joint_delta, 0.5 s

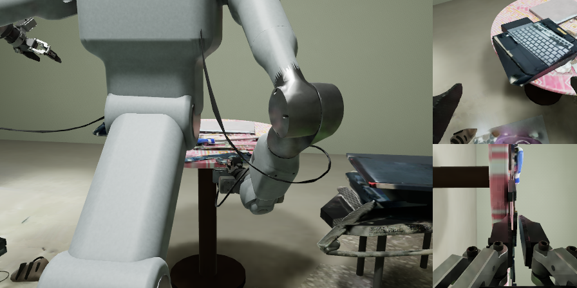R joints -104 70 17 92 -86 3 43, 291 -132 6, 93 36 0, 0 0 100, 12. L joints 127 -52 -108 -122 -49 34 53, 303 456 314, 77 -29 -57, -37 -93 -2, 100. Camera -937 -302 386, 95 16 -25, 17 -99 0

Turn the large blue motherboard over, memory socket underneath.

R501501500499499500501534
